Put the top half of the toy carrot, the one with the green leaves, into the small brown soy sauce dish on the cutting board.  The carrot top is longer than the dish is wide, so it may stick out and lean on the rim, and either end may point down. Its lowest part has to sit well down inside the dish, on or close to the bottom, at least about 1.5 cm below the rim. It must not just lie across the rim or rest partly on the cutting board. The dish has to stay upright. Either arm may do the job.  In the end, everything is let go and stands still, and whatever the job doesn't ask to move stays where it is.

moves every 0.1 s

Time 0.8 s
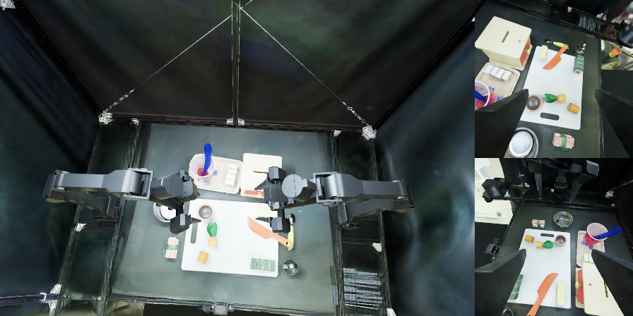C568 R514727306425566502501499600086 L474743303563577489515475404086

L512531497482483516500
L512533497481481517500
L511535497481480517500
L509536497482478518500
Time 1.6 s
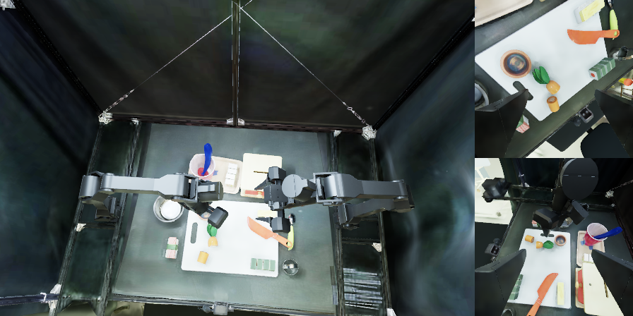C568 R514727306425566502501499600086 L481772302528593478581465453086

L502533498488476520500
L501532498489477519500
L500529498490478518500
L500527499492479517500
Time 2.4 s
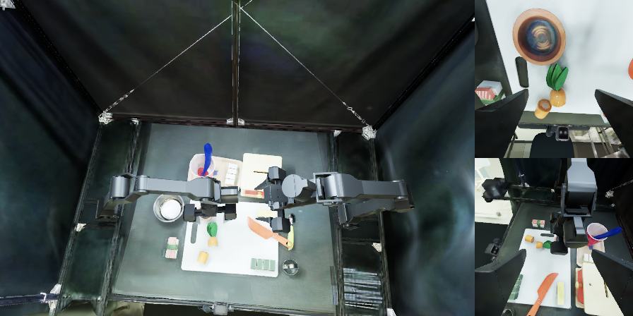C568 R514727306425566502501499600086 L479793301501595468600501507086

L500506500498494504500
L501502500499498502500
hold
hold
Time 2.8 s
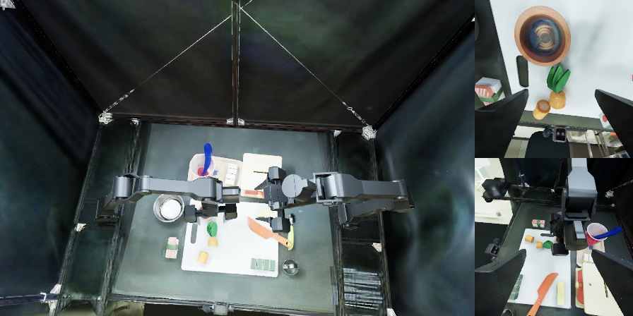C568 R514727306425566502501499600086 L479795301499594467599504511086

hold
hold
L500505499500499499475
L499511498500498499475
L498513499500499500487
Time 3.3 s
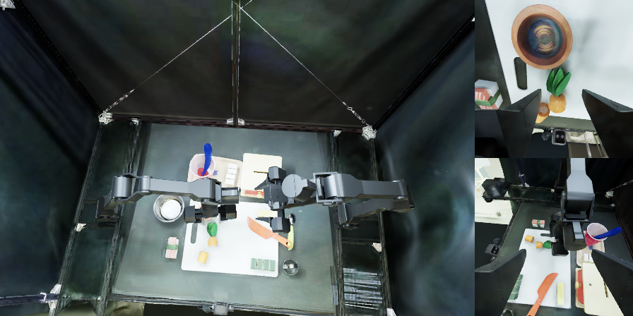C568 R514727306425566502501499600086 L479797301501594467599504512058

L499512498500499500507
L499513497
L499512497
L499512497
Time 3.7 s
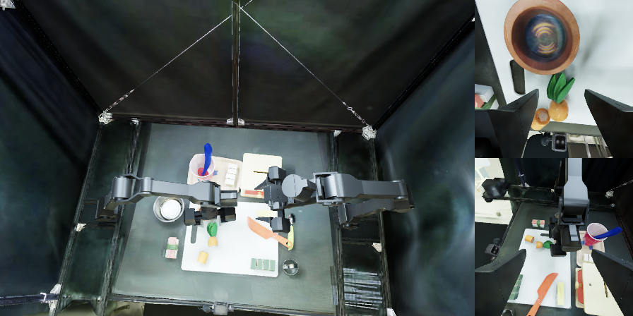C568 R514727306425566502501499600086 L478802300501594467599503512059

L500513496
L501512496
L500509497
L500508498
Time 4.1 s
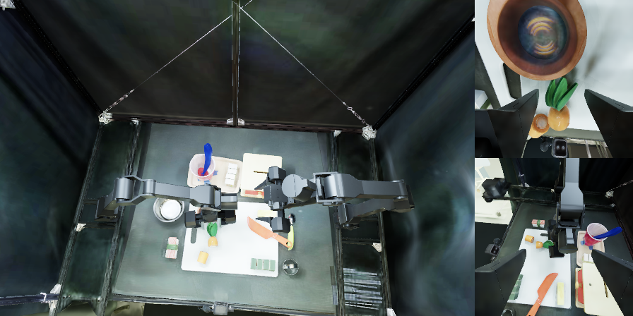C568 R514727306425566502501499600086 L479806299501594467599503512059

L500507498
L500506498
L500502499500499500460
L499501500500499500460
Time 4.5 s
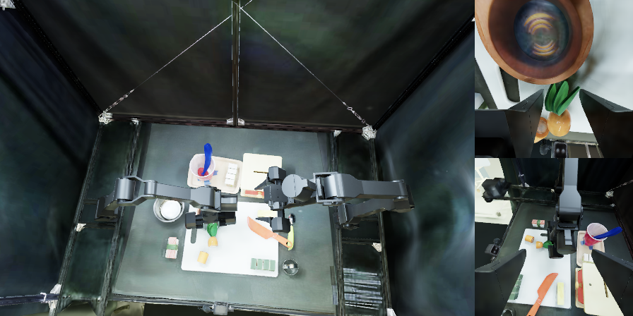C568 R514727306425566502501499600086 L478808298501594467599503513039

L499501501500500501460
L500500500500500500468
L501500500500500500469
L500500500500500500469
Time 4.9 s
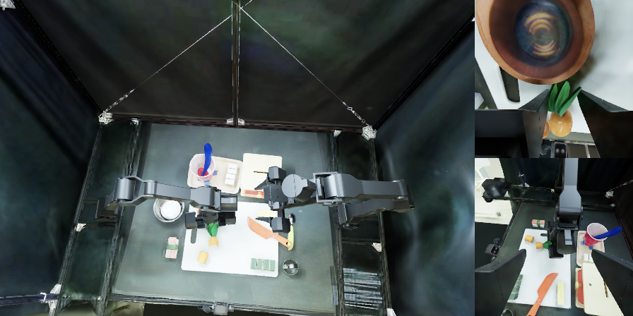C568 R514727306425566502501499600086 L479808298501594467599503513031

L500480500
L500460500
L500469500
L500489500
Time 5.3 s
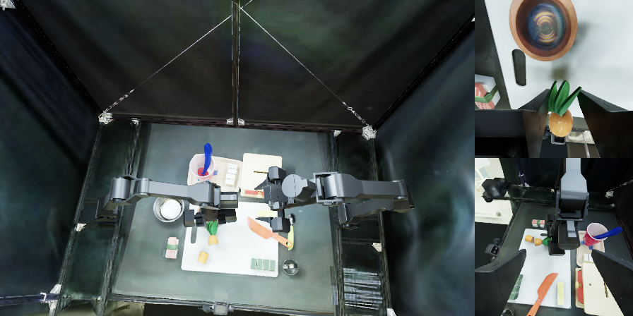C568 R514727306425566502501499600086 L479797298501594467599503513031

hold
hold
hold
L498495505503505495490
L496489510506511489490
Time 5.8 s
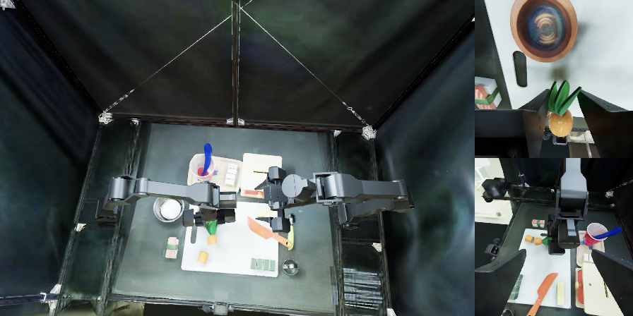C568 R514727306425566502501499600086 L478796299504595469600499509031

L495487513507514486490
L497486513507513485490
L496488511508513486490
L497489511508513486490
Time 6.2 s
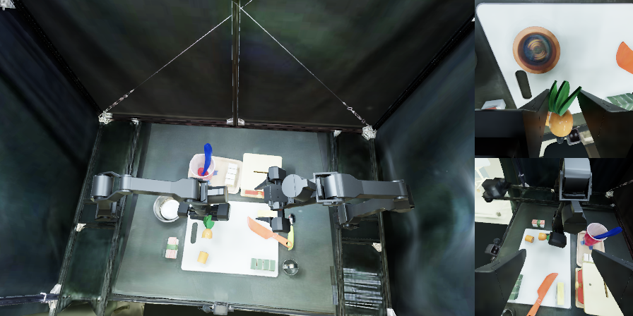C568 R514727306425566502501499600086 L477791304518596476597479489031

L497491511509513487490
L497491510509512487490
L497491509510512487490
L497493508510512487490
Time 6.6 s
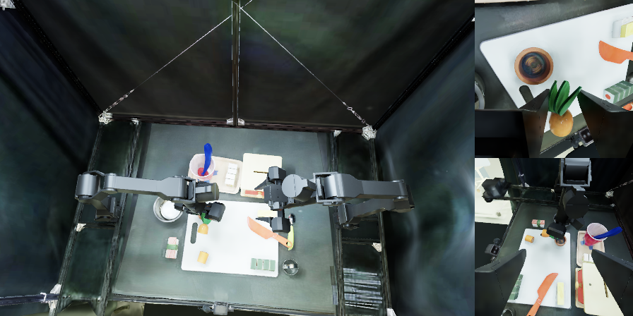C568 R514727306425566502501499600086 L476787308532593483588465469031

L497494508511512487490
L498495508511512487490
L498495506511512487490
L498496506512511488490
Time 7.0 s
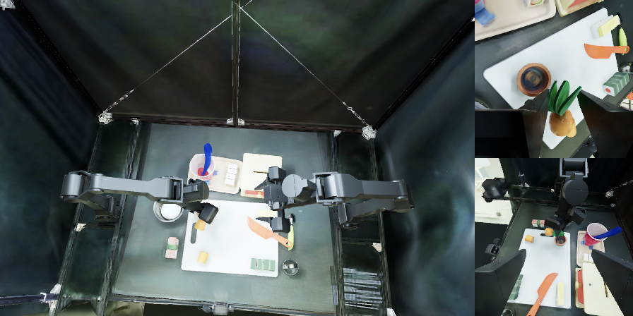C568 R514727306425566502501499600086 L476784310546588490574456449031

L499496505511509489490
L499497505510508490490
L499497503508507492490
L499497504510507491490
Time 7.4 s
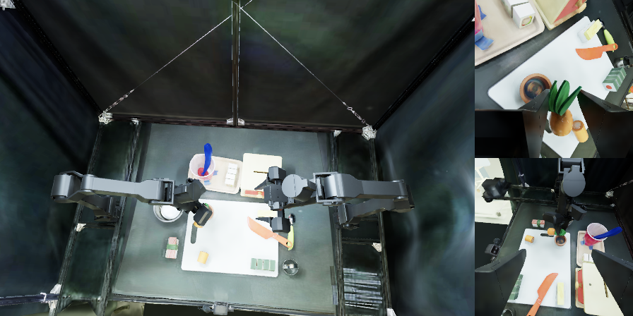C568 R514727306425566502501499600086 L476783312556582496561455435031

L500496504513508489490
L500499502509506493490
L500498502509505493490
L499498503511506490490
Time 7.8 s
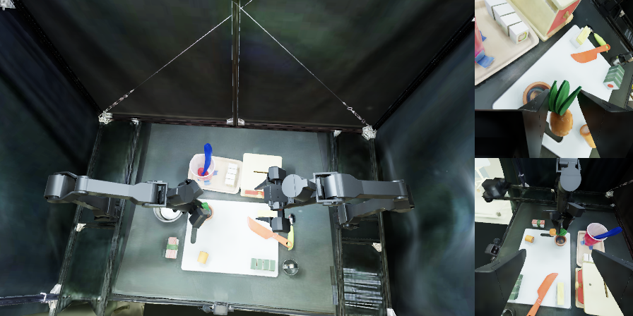C568 R514727306425566502501499600086 L476782313566575501549458424031

L499497502515508488490
L500497502515508488490
L501496502515507488490
L500497502516506489490
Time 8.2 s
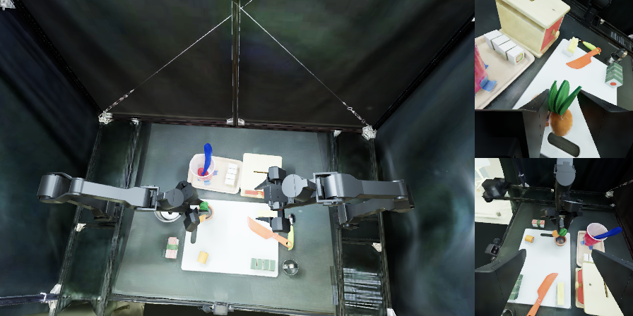C568 R514727306425566502501499600086 L476781314578562507534468411031

L500498502517504489490
L500498501517504489490
L500499502517504489490
L500499501517503489490
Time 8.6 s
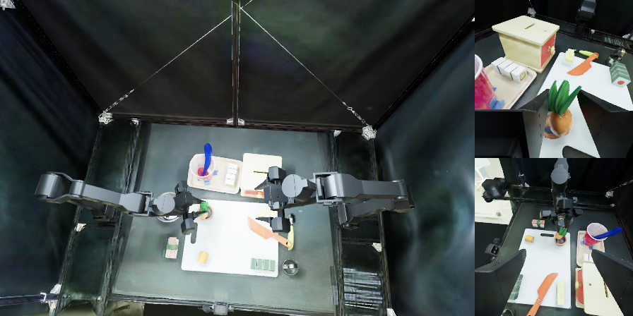C568 R514727306425566502501499600086 L476780314587547515524486404031

L500500501517502489490
L500500501518501490490
L500501500511500494490
L500500500504500498490
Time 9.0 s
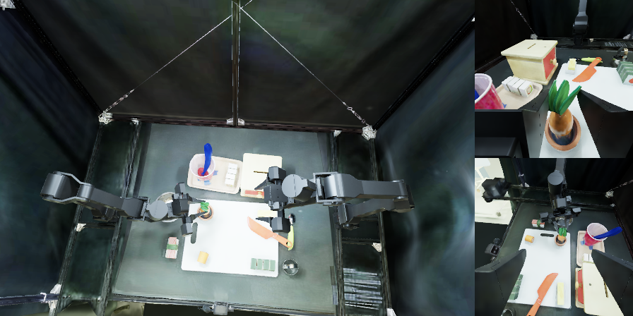C568 R514727306425566502501499600086 L476779315592533521522502402031

hold
hold
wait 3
L500501499
L500503499
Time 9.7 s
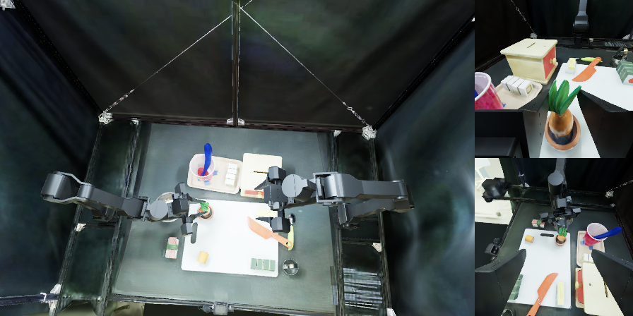C568 R514727306425566502501499600086 L476780314592533521521502402031

L500505498
L500504498
L499503498
L499503499
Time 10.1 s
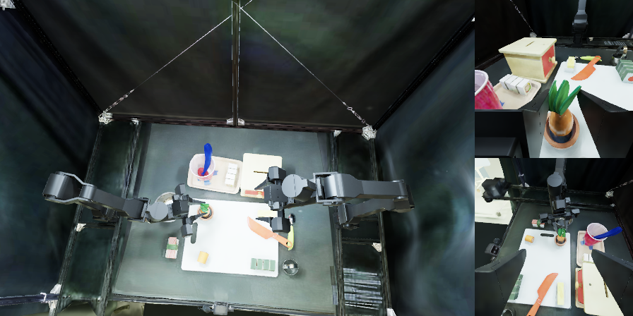C568 R514727306425566502501499600086 L476781314592533521521502402031

L500504500
L500505500
L500505499
L500504500
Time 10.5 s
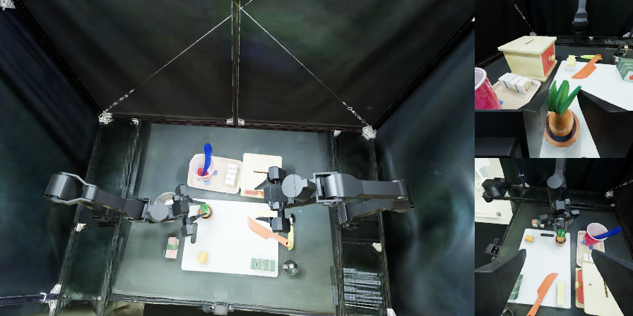C568 R514727306425566502501499600086 L476783314592533521521502402031

L499504500
L500504500
L500505500
L500505500
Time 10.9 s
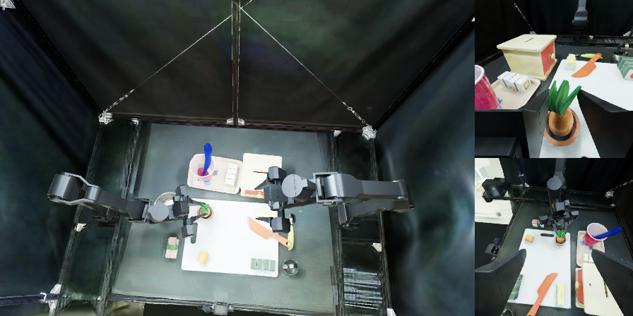C568 R514727306425566502501499600086 L476784314592533521521502402031

L500503500
L500504500
L500504500
L499505500
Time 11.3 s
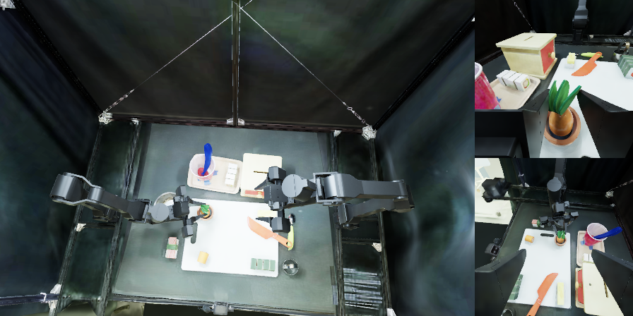C568 R514727306425566502501499600086 L476786314592533521521502402031

L499505499
L500504500
L500503500
L500504500
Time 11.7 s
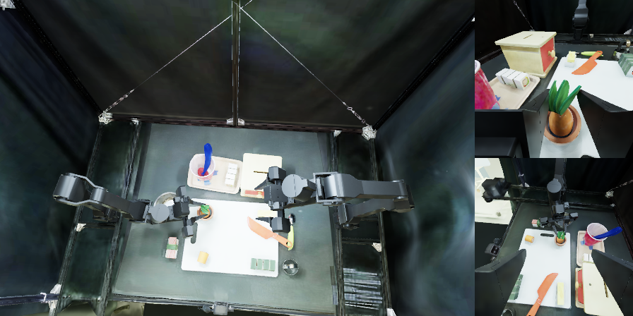C568 R514727306425566502501499600086 L476787314592533521521502402031

L500505500
L500505500
L500505500
L500504500
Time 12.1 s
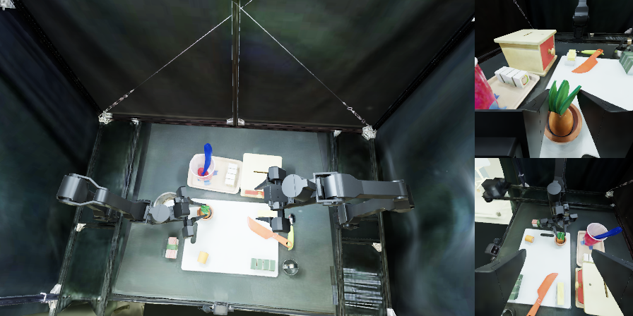C568 R514727306425566502501499600086 L476789314592533521521502402031

L500504500
L500504500
L500504500
L499505500
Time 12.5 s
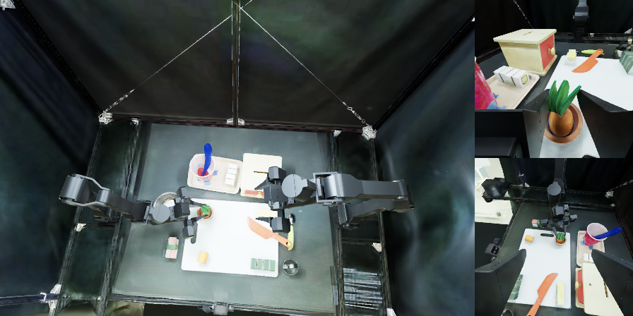C568 R514727306425566502501499600086 L476789314592532521521502402031

L500500500
L500500500
hold
L499502500
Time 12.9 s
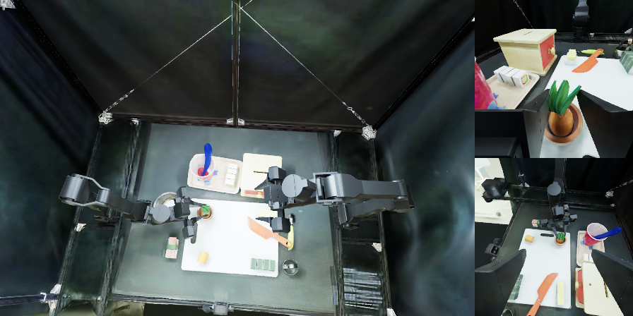C568 R514727306425566502501499600086 L476789314592533521521502402031

hold
L500501500500500500528
L500502500500500500528
L500501500500500500526
L500499500500500499505
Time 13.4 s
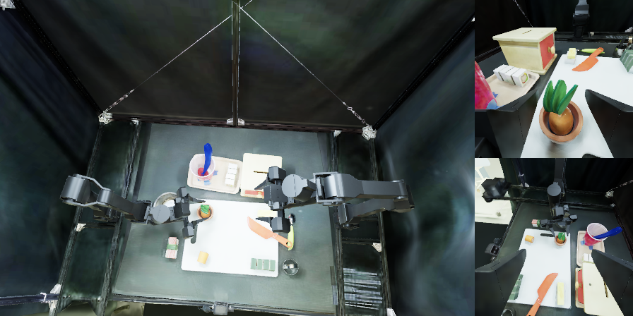C568 R514727306425566502501499600086 L476790314592533521521502402058

hold
hold
hold
hold
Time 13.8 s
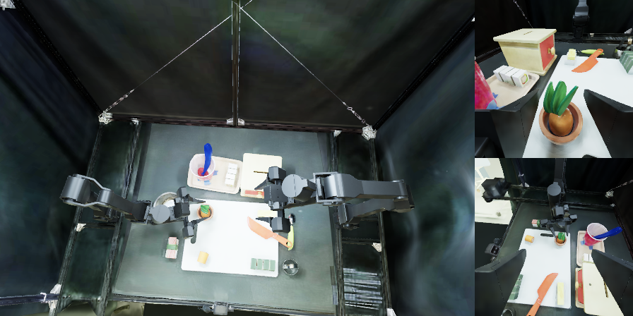C568 R514727306425566502501499600086 L476790314592532521521502402057

L491493498500500500518
L482485496500500500518
L475477495500500501518
L472470494500500500508
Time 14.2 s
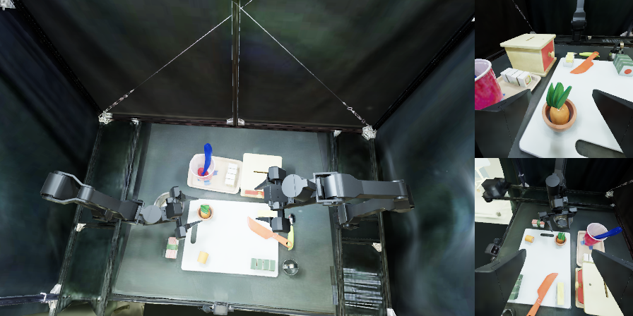C568 R514727306425566502501499600086 L469782312592533520521502402084

L482480497500500500506
L494494500
hold
hold
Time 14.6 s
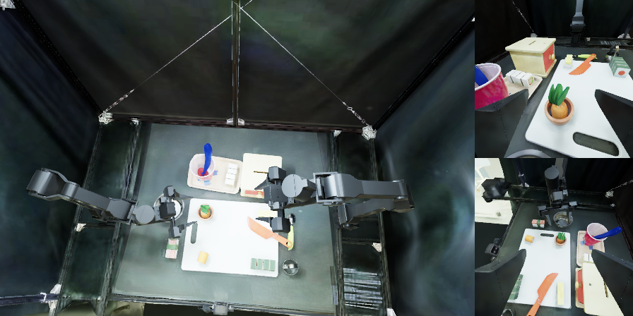C568 R514727306425566502501499600086 L466779311592533520521502402086

hold
hold
hold
hold
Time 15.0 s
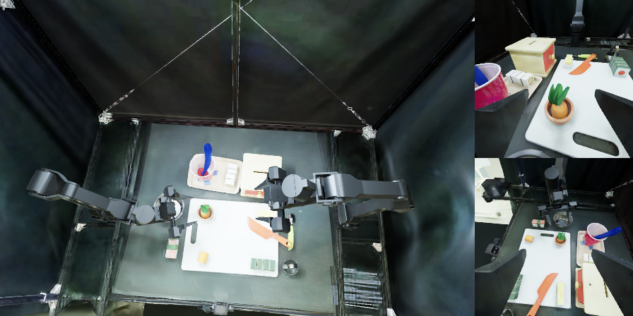C568 R514727306425566502501499600086 L466779311592533520521502402086

hold
hold
hold
hold
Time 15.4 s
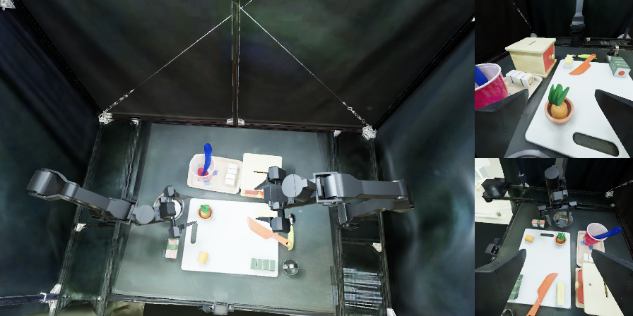C568 R514727306425566502501499600086 L466779311592533520521502402086

hold
hold
hold
hold
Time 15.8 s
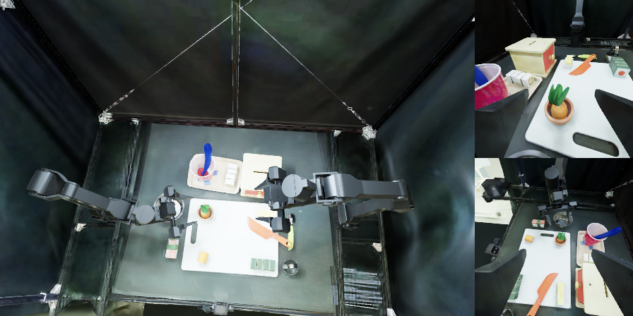C568 R514727306425566502501499600086 L466779311592533520521502402086

done
